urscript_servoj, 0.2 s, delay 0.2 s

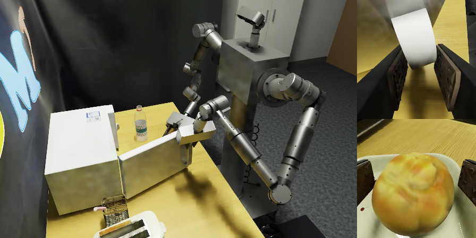R joints 100 -87 -132 -109 -16 39 43, 353 -62 48, 74 51 -45, 57 -82 1, 78. L joints 53 73 -60 -121 -66 88 15, 331 168 190, -1 -46 -89, -100 2 0, 24. Camera 693 1007 954, -28 -78 -56, -94 34 0
servoj([1.7466, -1.5187, -2.2968, -1.9068, -0.2718, 0.6830, 0.7500]) # right
rq_move(0) # right
servoj([0.9282, 1.2729, -1.0443, -2.1072, -1.1456, 1.5331, 0.2689]) # left
rq_move(175) # left

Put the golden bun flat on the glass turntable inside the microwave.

servoj([1.7346, -1.5263, -2.2900, -1.8967, -0.2769, 0.6609, 0.7485]) # right
rq_move(36) # right
servoj([0.9238, 1.2777, -1.0401, -2.1060, -1.1416, 1.5330, 0.2598]) # left
rq_move(255) # left
